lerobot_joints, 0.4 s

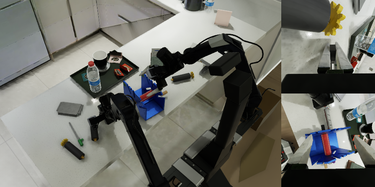R joints 43 119 -87 9 1 -39, 388 33 213, 51 54 -67, 86 -29 43, 98. L joints -15 140 -71 -27 9 -93, 523 219 20, 71 -4 -70, 70 -11 71, 12. Camera -235 649 1148, 48 -45 -75, -69 -73 0
{"right_j1.pos": 43.0, "right_j2.pos": 119.2, "right_j3.pos": -87.4, "right_j4.pos": 8.9, "right_j5.pos": 1.0, "right_j6.pos": -39.2, "right_grip.pos": 99, "left_j1.pos": -15.4, "left_j2.pos": 140.2, "left_j3.pos": -70.6, "left_j4.pos": -27.3, "left_j5.pos": 9.1, "left_j6.pos": -93.0, "left_grip.pos": 12}

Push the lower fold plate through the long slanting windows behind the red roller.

{"right_j1.pos": 43.0, "right_j2.pos": 119.2, "right_j3.pos": -87.4, "right_j4.pos": 8.9, "right_j5.pos": 1.0, "right_j6.pos": -39.2, "right_grip.pos": 100, "left_j1.pos": -15.5, "left_j2.pos": 140.1, "left_j3.pos": -69.8, "left_j4.pos": -28.5, "left_j5.pos": 8.6, "left_j6.pos": -93.3, "left_grip.pos": 0}
